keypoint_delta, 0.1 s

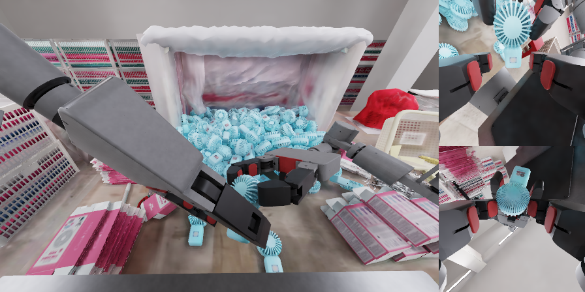R 53 259 214, -81 -17 -56, 57 -39 -72, 49. L 27 295 153, 62 78 0, 64 -51 -57, 106. Base. Head 0 35. Camera 556, 0 58 82, 100 0 0

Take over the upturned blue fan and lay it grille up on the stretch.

R500500500506496492494504507 L504504500497503501503499496 B500500499 E500499
